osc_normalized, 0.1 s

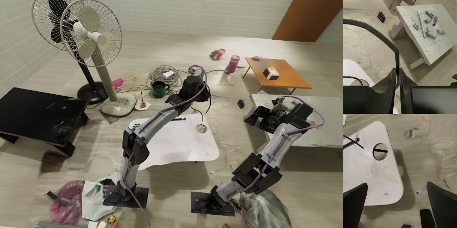R 336 -410 547, 78 18 -59, -6 -93 -36, 87. L 447 -167 627, 73 -65 -19, -50 -71 50, 5. Camera -129 11 1126, 64 2 -77, 7 -100 3

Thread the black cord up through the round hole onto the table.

[0.000, 0.000, 0.000, 0.000, 0.000, 0.000, -1.00, 0.003, -0.009, -0.035, -0.005, -0.006, 0.000, 1.00]
